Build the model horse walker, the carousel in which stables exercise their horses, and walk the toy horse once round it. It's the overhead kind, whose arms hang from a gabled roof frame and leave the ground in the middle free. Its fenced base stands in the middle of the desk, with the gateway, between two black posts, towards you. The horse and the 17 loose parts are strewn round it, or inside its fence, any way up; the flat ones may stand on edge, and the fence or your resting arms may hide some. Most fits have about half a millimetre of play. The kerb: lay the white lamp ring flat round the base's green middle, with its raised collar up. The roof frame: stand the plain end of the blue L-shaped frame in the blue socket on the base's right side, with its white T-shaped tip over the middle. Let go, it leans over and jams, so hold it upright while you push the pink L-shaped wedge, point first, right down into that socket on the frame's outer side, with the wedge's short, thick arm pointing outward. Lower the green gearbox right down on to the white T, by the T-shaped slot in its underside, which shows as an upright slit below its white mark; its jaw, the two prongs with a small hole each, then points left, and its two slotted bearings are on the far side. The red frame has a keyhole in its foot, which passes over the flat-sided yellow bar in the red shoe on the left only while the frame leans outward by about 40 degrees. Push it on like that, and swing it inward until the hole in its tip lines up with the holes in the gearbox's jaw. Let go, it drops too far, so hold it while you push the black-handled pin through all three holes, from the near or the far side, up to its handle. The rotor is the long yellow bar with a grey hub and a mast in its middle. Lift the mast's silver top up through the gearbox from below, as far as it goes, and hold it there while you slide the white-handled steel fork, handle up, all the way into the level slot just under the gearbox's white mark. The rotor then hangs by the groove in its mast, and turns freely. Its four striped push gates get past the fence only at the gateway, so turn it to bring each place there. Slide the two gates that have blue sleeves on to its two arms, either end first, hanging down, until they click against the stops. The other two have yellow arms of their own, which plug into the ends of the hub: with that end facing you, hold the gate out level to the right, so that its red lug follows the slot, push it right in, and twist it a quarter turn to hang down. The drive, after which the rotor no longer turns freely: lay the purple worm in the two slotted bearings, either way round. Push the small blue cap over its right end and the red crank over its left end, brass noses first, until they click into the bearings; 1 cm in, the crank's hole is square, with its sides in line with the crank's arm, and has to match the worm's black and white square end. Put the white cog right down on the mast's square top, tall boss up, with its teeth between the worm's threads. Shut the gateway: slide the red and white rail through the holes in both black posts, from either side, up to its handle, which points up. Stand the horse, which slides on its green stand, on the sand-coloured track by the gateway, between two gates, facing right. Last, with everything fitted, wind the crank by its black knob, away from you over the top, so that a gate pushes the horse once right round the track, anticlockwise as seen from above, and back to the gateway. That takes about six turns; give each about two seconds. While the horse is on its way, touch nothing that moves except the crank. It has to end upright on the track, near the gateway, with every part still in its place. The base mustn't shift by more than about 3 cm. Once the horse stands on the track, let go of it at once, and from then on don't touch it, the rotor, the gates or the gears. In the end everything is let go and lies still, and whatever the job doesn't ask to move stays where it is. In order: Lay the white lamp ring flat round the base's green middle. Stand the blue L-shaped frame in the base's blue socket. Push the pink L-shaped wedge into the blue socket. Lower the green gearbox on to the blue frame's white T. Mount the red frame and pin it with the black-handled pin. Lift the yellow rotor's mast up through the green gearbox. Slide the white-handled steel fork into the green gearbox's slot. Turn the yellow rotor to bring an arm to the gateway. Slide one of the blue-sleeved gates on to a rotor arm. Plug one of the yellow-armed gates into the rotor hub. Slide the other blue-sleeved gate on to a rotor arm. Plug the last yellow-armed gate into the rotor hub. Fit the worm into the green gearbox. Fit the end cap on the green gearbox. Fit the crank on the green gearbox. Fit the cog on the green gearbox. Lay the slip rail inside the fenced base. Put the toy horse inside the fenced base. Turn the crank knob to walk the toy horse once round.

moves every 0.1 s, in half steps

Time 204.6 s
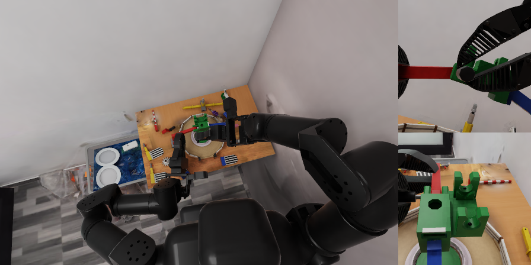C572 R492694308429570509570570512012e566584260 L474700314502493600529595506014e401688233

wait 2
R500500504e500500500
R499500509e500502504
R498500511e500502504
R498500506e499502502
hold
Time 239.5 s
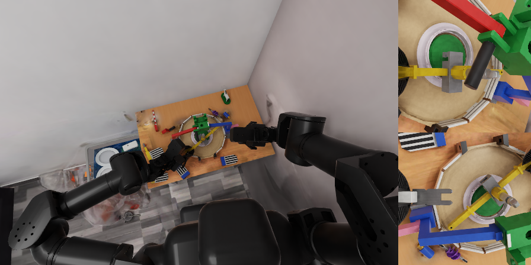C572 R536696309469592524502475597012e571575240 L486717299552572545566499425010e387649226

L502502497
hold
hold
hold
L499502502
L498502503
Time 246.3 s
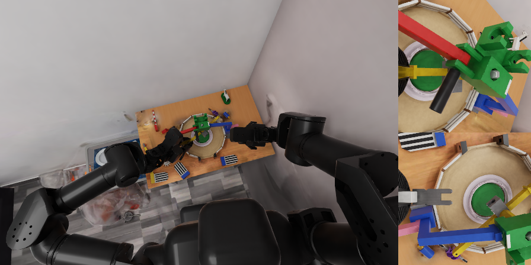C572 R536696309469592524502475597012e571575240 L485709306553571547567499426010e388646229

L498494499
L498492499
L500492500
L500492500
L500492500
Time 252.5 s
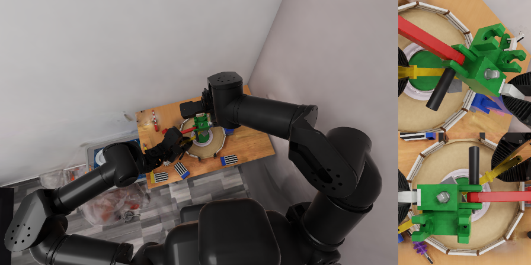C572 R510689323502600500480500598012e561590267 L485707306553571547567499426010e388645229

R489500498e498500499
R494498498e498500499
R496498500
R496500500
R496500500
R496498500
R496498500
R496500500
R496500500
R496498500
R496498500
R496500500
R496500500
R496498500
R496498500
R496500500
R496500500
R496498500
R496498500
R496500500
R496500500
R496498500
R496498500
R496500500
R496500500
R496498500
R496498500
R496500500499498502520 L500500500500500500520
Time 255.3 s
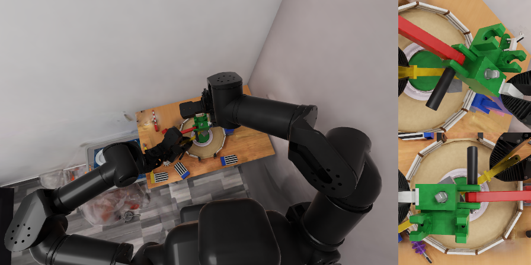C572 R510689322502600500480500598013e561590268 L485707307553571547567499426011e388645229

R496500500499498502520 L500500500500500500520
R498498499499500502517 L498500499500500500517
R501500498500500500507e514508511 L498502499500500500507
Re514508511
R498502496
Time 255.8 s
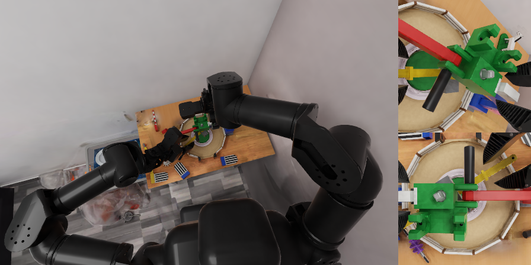C572 R509689322501600500479500598031e562591269 L485706307553570547567499426029e387645229

L497504498
L497504498
hold
hold
R497468508498508506500e500490488
R484388525495518523500e503468459
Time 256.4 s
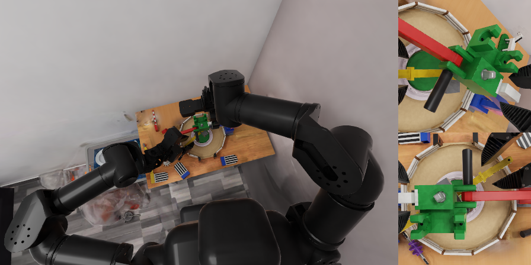C572 R508684322497600497483503599031e563590267 L485706307553570547567499426029e387645228

R473312542498520537500e505452434
R480324542505514532500e505460441
R495412523507506514500e502482471
R500482507
R500500500
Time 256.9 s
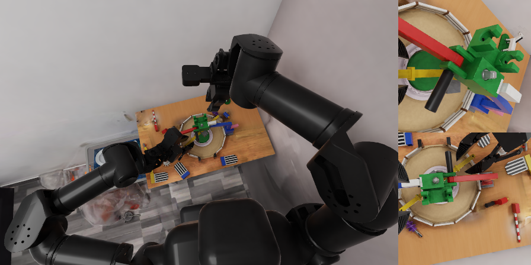C572 R505658328480598499491499600031e563583258 L485707306553571547567499426029e387645228

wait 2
L506500494498492503500
L511500490494484506500
L523496484494480506500
L523496486496474507500
L529496485494474506500
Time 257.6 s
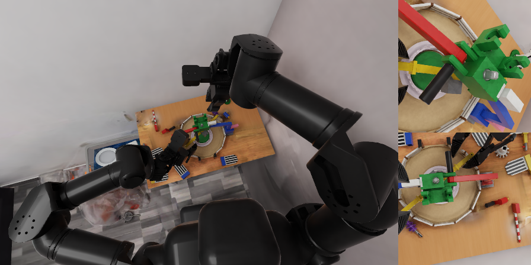C572 R505658328480598499491499600031e563583258 L487707304539576552581499441029e390644235

L530498483491476506500
L530500486491476506506
L531500489492474505506
L528502490491474503506
L528502490491478503500
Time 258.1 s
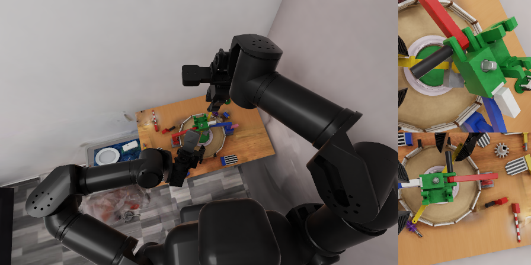C572 R505658328480598499491499600031e563583258 L494707301522581554593499463035e398642248

L520500494493486503500
L518498498494486501500
L519498500494482501500
L522500500494484501500
L519500500494484501500
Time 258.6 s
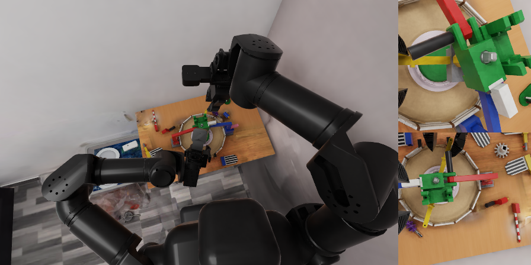C572 R505658328480598499491499600031e563583258 L498707300513585551597499477036e405641257

L515498503494486501500e532476528
L515498503494488501500e531468522
L511496505499488502500
L508498503499492502500
L509500501497492501505e523474512
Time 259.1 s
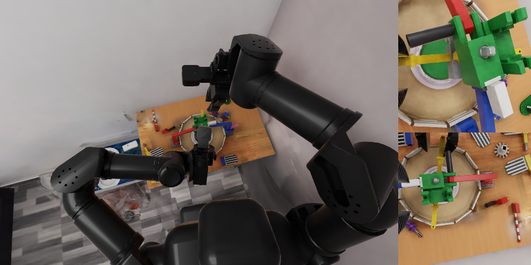C572 R505658328480598499491499600031e563583258 L501707300507587549599499487036e412638262

L509500504497490501505e526466512
L507498504499492502500
L507498504497492501500
L507498504497492501500e522472507
L508498505497494501500e525464506
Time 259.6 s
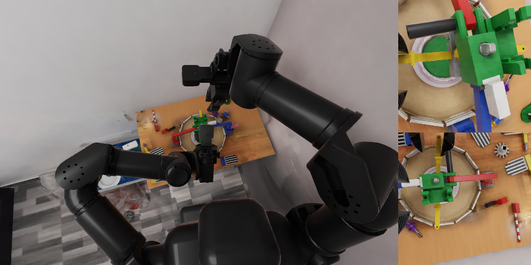C572 R505658328480598499491499600031e563583258 L503707300504588547600499494040e417632264

L504496505499494502500
L504498505500494500500
L505498503499494502500
L508498503497494501500e522478507
L509498504498492499500e523476505
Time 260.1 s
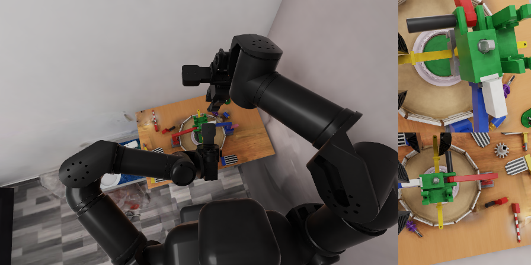C572 R505658328480598499491499600031e563583258 L504707301501589545600499499040e421628266

L505496508499492502500
L505500503499494502500
L507498504500494500500
L505498503
L503498502
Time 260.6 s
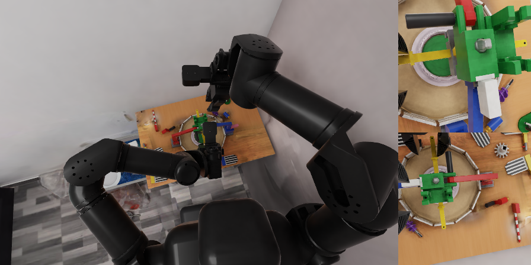C572 R505658328480598499491499600031e563583258 L505707302499590544600499504040e424627267

hold
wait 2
L501478491
L500460481
L499454476499512502500
L493458474498522506500
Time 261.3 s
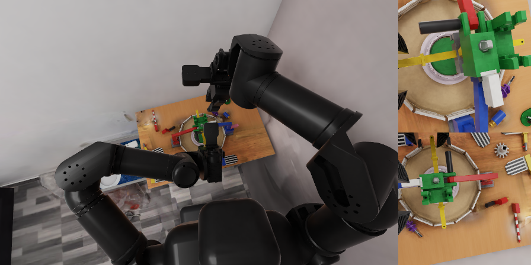C572 R505658328480598499491499600031e563583258 L505701297499590543600501498040e422624265

L486478484499528509520
L483498489498532511520
L480508494496532509515
L482508495496534509506
L480510494497534512500e491484485
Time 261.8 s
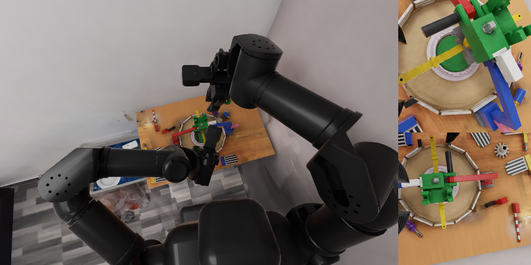C572 R505658328480598499491499600031e563583258 L501701293504592539594510467060e417622260

L480510494497532512500e494482487
L479508496497532512500
L481508497497534512500
L482508495496534509500
L480508494496532509500
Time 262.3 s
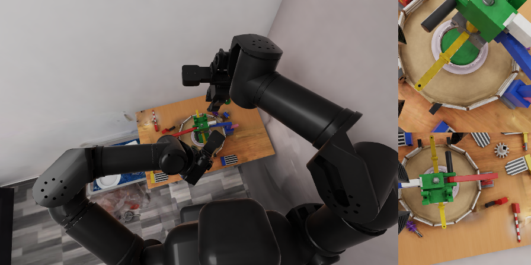C572 R505658328480598499491499600031e563583258 L497704291506594534577517438060e416619259

L480508494497532512500
L483508494497534512500
L485508493497534512500
L484508492495534511500
L485508490496536509500
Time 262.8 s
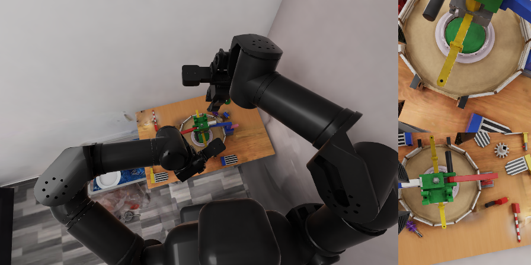C572 R505658328480598499491499600031e563583258 L491707288506596529551522417060e417620259

L485510490496534509500
L485510490495534511500
L484510492495534511500
L488510490495534511500
L488510490496534509500
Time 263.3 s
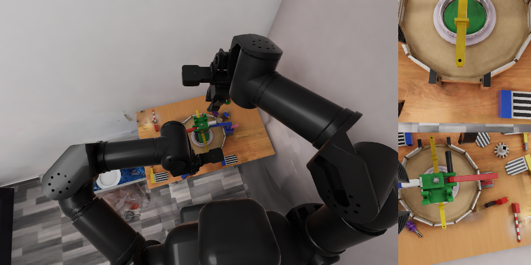C572 R505658328480598499491499600031e563583258 L487709286504597524520522405060e417625262

L487510487496536509500e500514504
L485510486495536511500e498514503
L482506488497536512500
L485510486495536511500
L486512484496536509500e480488480
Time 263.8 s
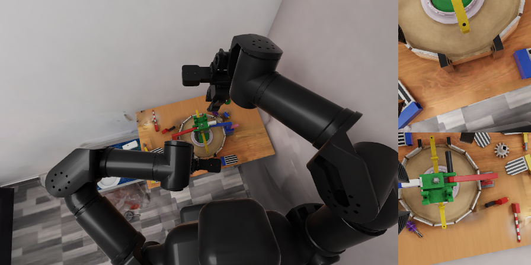C572 R505658328480598499491499600031e563583258 L483712284501598519489519402060e416631263

L482512484497536512500
L475512484496534514500
L475510486497530512500e491438463
L479506491499520509500e497450472
L481504497499518509500
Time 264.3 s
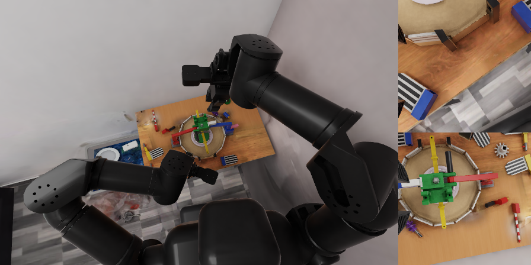C572 R505658328480598499491499600031e563583258 L479714281498599516459514410060e413619256

L483506494497520508500
L482508491497520508500
L489506495498512506500
L489504495498512506500
L491504496497516505500
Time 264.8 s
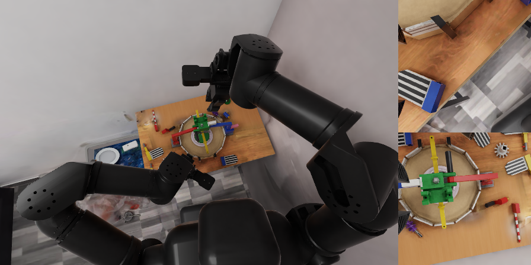C572 R505658328480598499491499600031e563583258 L477716280495599515445510417060e413614252

L487506494497514505500
L489504495500512504500
L492502495500510504500e507480490
L492504495498510503500e508480491
L491502499500510504500
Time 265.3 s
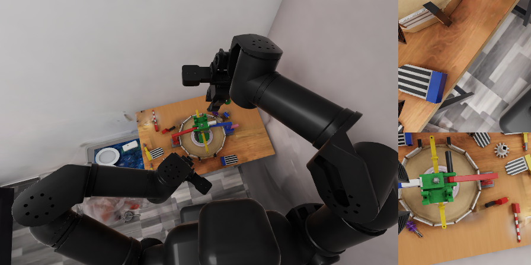C572 R505658328480598499491499600031e563583258 L475717279493599514435506424060e413611250

L491502499500510504500
L494502498500510504500
L492504497498510506500
L493504496497512505500
L494502498498508503500
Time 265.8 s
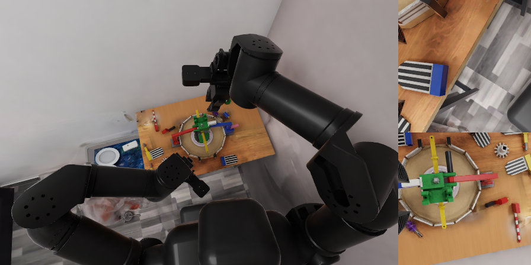C572 R505658328480598499491499600031e563583258 L474717278491599514428503431060e414609249

L493502500501506503500
L494502498501510503500
L492504495498510503500
L491504496498510503500
L496500500e509488497
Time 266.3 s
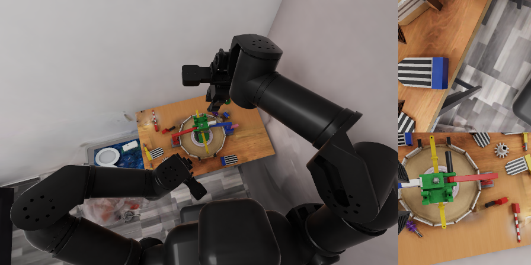C572 R505658328480598499491499600031e563583258 L472718277490599514423501437060e414608248

Le508490498
hold
hold
hold
L496528507e509512520
L490580512e521536552
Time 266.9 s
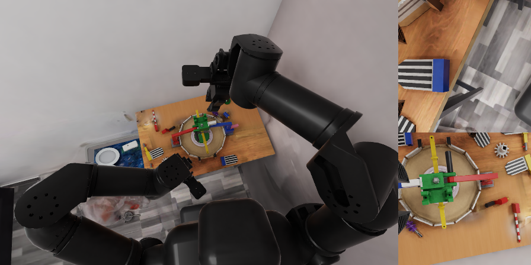C572 R505658328480598499491499600031e563583258 L472722279490598515422502437060e415608249

L487596506e524546558
L490554493e514528533
L498514496
hold
hold
hold
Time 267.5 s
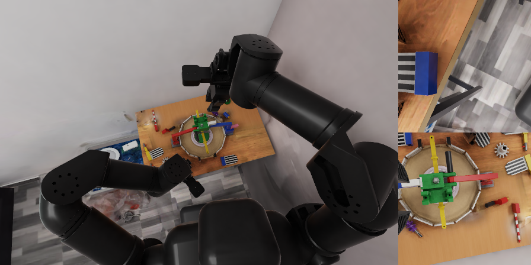C572 R505658328480598499491499600031e563583258 L471732279490599514422501437060e418613256

L500500500500500500460
L500500500500500500460
L500500500500500500460
L500500500500500500460
L500500500500500500460
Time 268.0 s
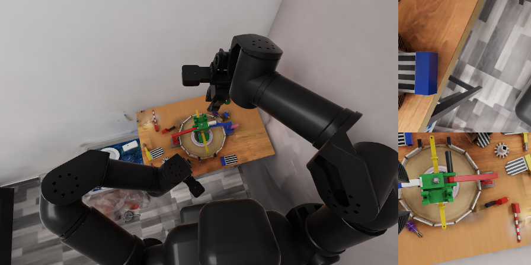C572 R505658328480598499491499600031e563583259 L471731279490598514423501437041e418613256

L500500500500500500460
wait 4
R508516498496500500500e498504506
R530560493485498497500e502512518
R562612481472498496500e506522535
R592650461461500494500e508530546
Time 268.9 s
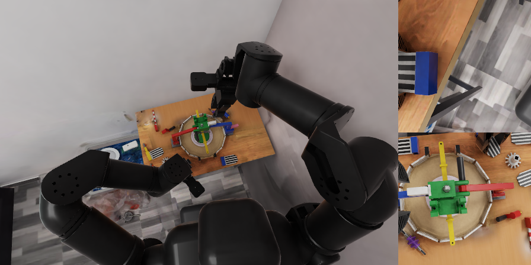C572 R513673325481597486489512599031e564586263 L471731279490598514423501437041e418613256

R607660441454502497500e511536550
R608650425452506500500e512538551
R600626419457508501500e514536545
R577592428466508502500e512530534
R546552451479506503500e506518520
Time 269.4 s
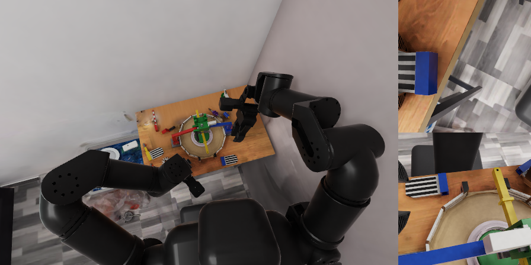C572 R535704308479586454492545589031e567594273 L471731279490598514423501437041e418613256

R520520480492502502500e503508507
R506504494
hold
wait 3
L499480502e498486489
L498432503e486458455
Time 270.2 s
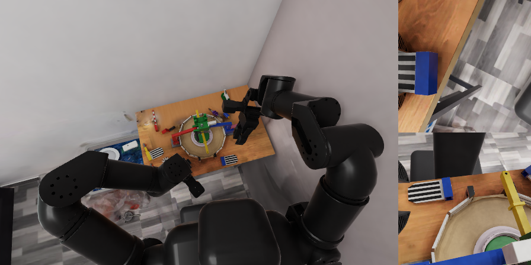C572 R536705306478585453492547588031e567594273 L470728279489599513423500437041e417611254

L500392504e477440425
L504404505e481450433
L504452505e492478468
L502488501
hold
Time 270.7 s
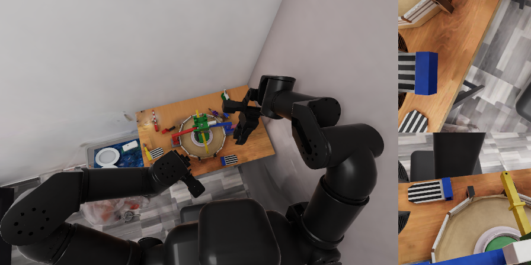C572 R536705306478585453492547588031e567594273 L471714280489598514423501437041e414604244

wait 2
L507504493498500496490e496504502
L529520481489500484490e486522507
L558538461478498467490e472546518
L583546449467492452490e460570522
L605542441461486439490e452590519
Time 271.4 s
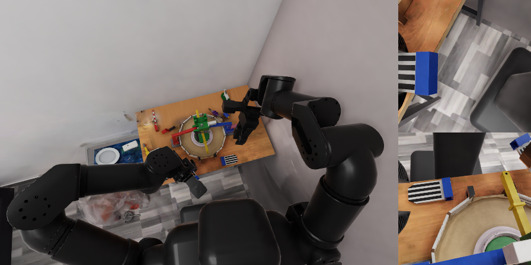C572 R536705306478585453492547588031e567594273 L486721271518598496426511434041e408614246

L616526446458476428490e447604511
L616506456456466424490e446612499
L603488481456456424490e448616485
L582476510458448425490e453614470
L548474540462440430490e458604458
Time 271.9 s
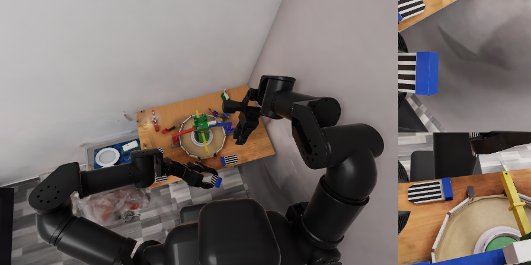C572 R536705306478585453492547588031e567594273 L513718266581557486469521407041e395641243

L513482561464436441490e464590448
L483496567468438453490e473574447
L465506565475446465490e479556451
L460514551482458476490e486538460
L472514529489474488490e492522476
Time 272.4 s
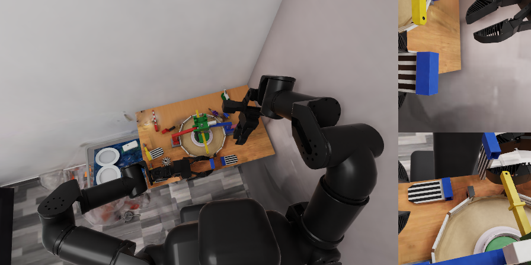C572 R536705306478585453492547588031e567594273 L509716281595527518518503402041e389656232

L486506510496490495490e497508491
L496502502
hold
hold
hold
L498502506e501500503
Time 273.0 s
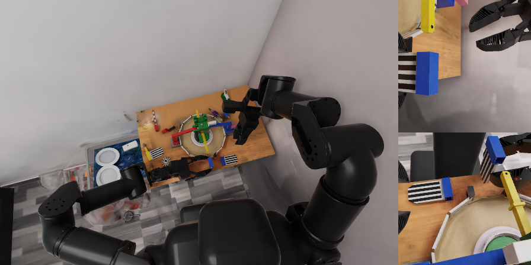C572 R536705306478585453492547588031e567594273 L508717282594525522523501403041e389657231

L496500514e503498507
L496498517e503498507
L498498511e502500504
hold
hold
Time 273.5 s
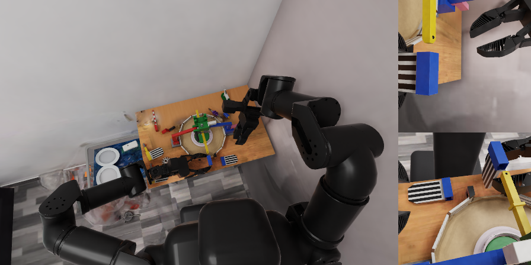C572 R536705306478585453492547588031e567594273 L507717285594525522523501403041e389657232

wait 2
L501500503
L500500504
L498500506497500501490
L498500506
L499498509
L498498506
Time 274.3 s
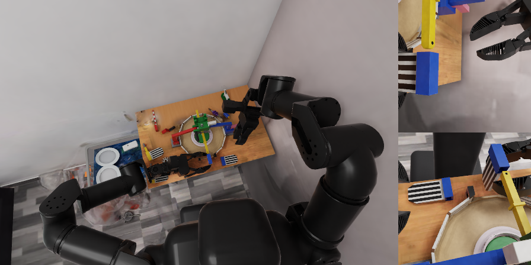C572 R536705306478585453492547588031e567594273 L507717286594525522523499403041e389657233

L498500506
L497502508
L497500508
L498498506
L500498507
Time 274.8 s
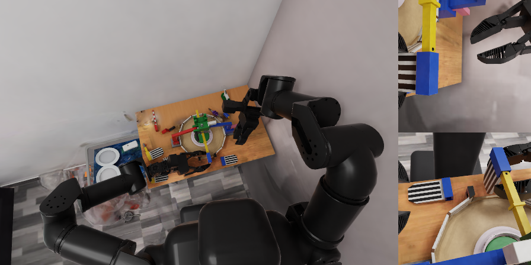C572 R536705306478585453492547588031e567594273 L506717288594526522523499403041e390657234

L500498507
L498500506
L497500508
L497500508
L499498509
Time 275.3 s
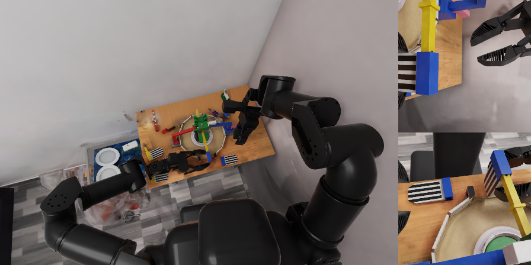C572 R536705306478585453492547588031e567594273 L506717289594526521522499402041e390657234

L498498511
L498498511
L497498508
L497498508
L496498509
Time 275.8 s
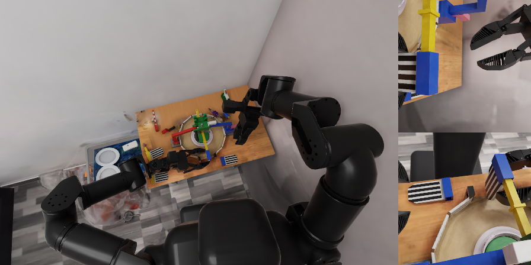C572 R536705306478585453492547588031e567594273 L506717290594526521522499403041e390657235

L499498509
L499498509
L497498508
L497498508
L499498509
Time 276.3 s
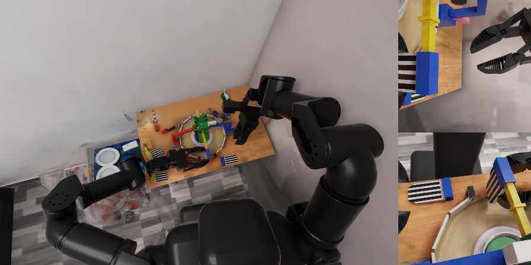C572 R536705306478585453492547588031e567594273 L505717292594526521522499403041e391657236

L499498509
L496498509
L496500509
L499500509
L500498507
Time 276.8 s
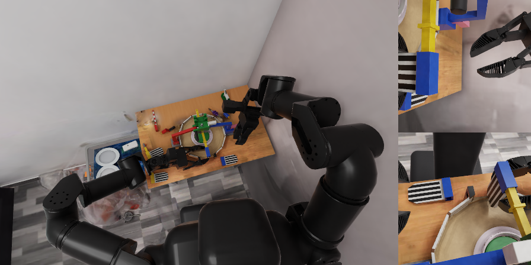C572 R536705306478585453492547588031e567594273 L505717294594526522522499403041e391657237

L497498508
L497498508
L498498511
L499498509
L497498508
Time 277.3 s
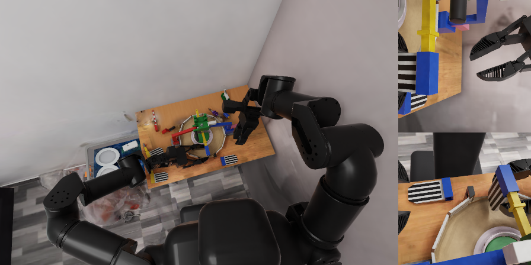C572 R536705306478585453492547588031e567594273 L505717295594526521522499403041e392657237

L497500508
L499500509
L499498509
L497498508
L496498509
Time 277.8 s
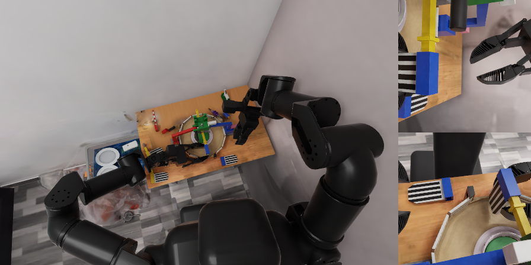C572 R536705306478585453492547588031e567594273 L504717297594526521522499403041e392657238

L497498508
L497498508
L499498509
L499498509
L499498509
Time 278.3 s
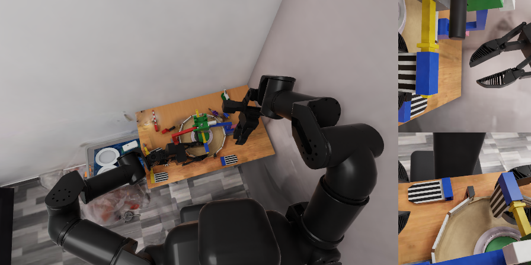C572 R536705306478585453492547588031e567594273 L504717298594526521522499403041e392657239

L497500508
L497500508
hold
hold
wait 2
L500498500500498500520
